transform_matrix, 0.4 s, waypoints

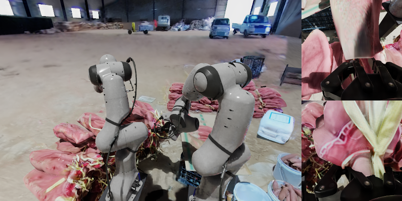R 344 150 193, 29 81 -51, 86 -46 -24, 63. L 433 437 223, -27 -53 -80, -91 42 3, 32. Camera -520 -73 883, 86 25 -45, 28 -96 0
right matrix: 0.429 0.855 0.291 0.344 0.368 -0.460 0.808 0.150 0.825 -0.240 -0.512 0.193; gripper: 0.063
left matrix: -0.319 -0.908 -0.272 0.433 -0.738 0.418 -0.530 0.437 0.595 0.032 -0.803 0.223; gripper: 0.032

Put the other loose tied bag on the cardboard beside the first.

right matrix: 0.426 0.860 0.280 0.355 0.313 -0.430 0.847 0.135 0.849 -0.274 -0.452 0.229
left matrix: -0.308 -0.914 -0.263 0.428 -0.720 0.404 -0.564 0.364 0.622 0.015 -0.783 0.239; gripper: 0.033
